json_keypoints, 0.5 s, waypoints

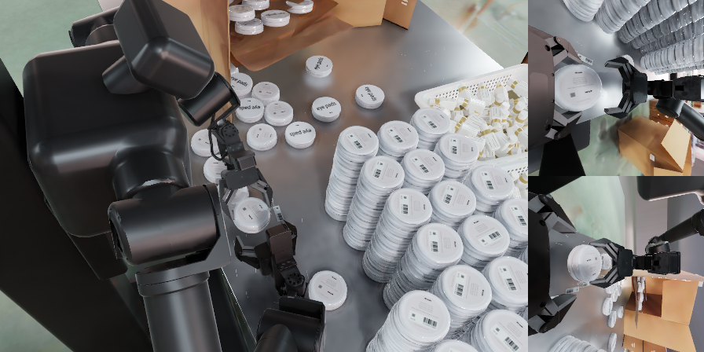R 199 -45 91, -3 96 -27, 100 3 0, 107. L 196 3 85, 3 -71 -71, -100 -4 0, 89. Camera 16 -551 1016, 22 56 -80, 93 -35 1
{"right": {"points": [202.4, -160.5, 123.7, 135.7, -47.0, 91.2, 262.2, -43.2, 91.2]}, "left": {"points": [192.7, 87.8, 169.2, 141.9, 0.5, 84.6, 250.7, 5.3, 84.4]}}

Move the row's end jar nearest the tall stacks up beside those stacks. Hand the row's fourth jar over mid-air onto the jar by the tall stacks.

{"right": {"points": [202.5, -145.1, 122.3, 155.4, -31.4, 89.2, 241.2, -28.3, 89.2]}, "left": {"points": [194.6, 76.6, 170.9, 161.7, -10.2, 86.5, 235.0, -7.0, 86.5]}}
